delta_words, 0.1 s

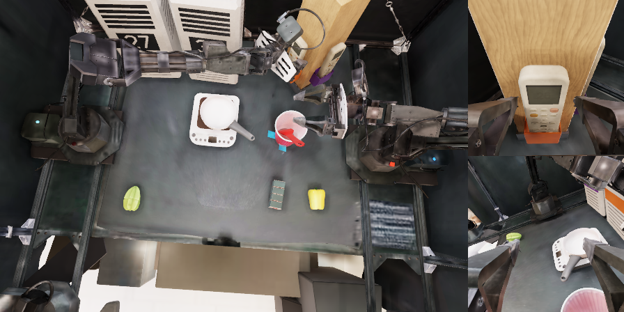R 163 613 287, -99 8 12, 14 36 92, 68. L 188 679 489, 76 47 46, 53 -2 -85, 68. Camera 873, 1 97 26, 100 -1 0

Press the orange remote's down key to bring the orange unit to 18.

R right 0 L right 1 up 3 near 1 tipright 1 open 1
